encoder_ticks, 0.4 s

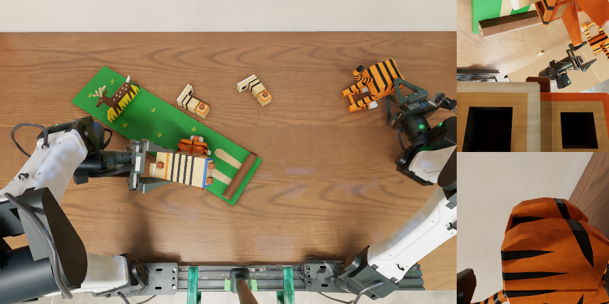R joints -33 131 52 73 -51 70, 466 -421 113, 96 27 -5, 3 -29 -96, 92. L joints 14 95 55 -72 64 -38, 247 162 161, 7 -91 -41, 90 -12 42, 63. Camera 65 33 784, 33 -1 -95, -1 -100 0
1670,3533,2644,2879,1470,2844,92,2206,3134,2676,1234,2774,1614,63

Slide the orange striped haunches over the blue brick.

1675,3545,2646,2878,1485,2851,92,2206,3134,2676,1234,2774,1615,23
